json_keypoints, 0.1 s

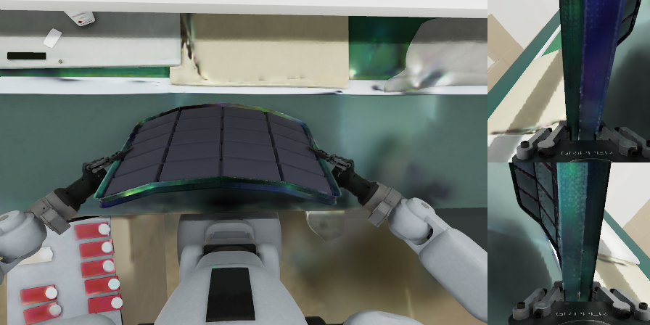R 335 -216 215, 59 74 -33, 75 -35 55, 23. L 337 254 217, 62 -68 -40, -75 -36 -55, 21. Camera 291 0 950, 3 -5 -100, -1 -100 5
{"right": {"points": [264.8, -305.1, 254.9, 319.2, -208.9, 203.6, 351.3, -223.9, 227.1]}, "left": {"points": [262.9, 335.3, 265.2, 321.2, 246.3, 205.9, 352.4, 261.2, 228.5]}}

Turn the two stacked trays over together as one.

{"right": {"points": [259.9, -297.2, 231.7, 328.8, -205.0, 196.2, 342.1, -212.0, 209.4]}, "left": {"points": [254.8, 340.3, 243.0, 329.9, 257.8, 197.7, 343.1, 264.9, 210.9]}}
